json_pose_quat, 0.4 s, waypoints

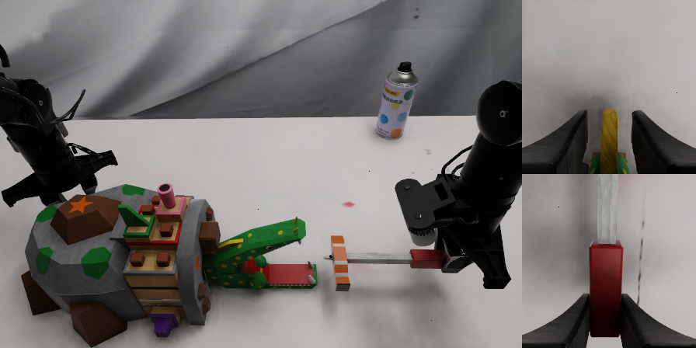R 297 -248 57, -2 0 -100, 100 -4 -2, 20. L 435 324 41, 14 10 -98, 56 -83 -1, 32. Camera 27 -15 471, 73 4 -68, 0 -100 -5
{"right": {"position": [0.297, -0.248, 0.057], "rotation": [0.009, -0.721, -0.693, 0.007], "gripper": 0.020}, "left": {"position": [0.435, 0.324, 0.041], "rotation": [0.029, -0.953, -0.289, -0.083], "gripper": 0.032}}

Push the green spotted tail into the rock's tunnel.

{"right": {"position": [0.297, -0.248, 0.056], "rotation": [0.009, -0.722, -0.692, 0.007], "gripper": 0.008}, "left": {"position": [0.437, 0.324, 0.036], "rotation": [0.033, -0.954, -0.284, -0.085], "gripper": 0.024}}
